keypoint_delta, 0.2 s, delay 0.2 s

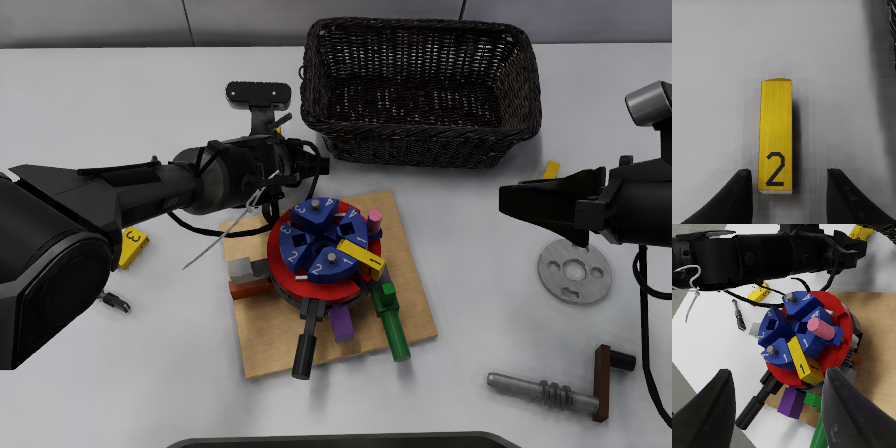R 160 452 285, -82 45 35, 57 63 52, 39. L -71 672 481, 4 77 63, 100 0 -5, 30. Camera 698, 1 87 50, 100 -1 0

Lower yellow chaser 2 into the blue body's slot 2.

R500500500497497498502503502 L499501502505498501496498502
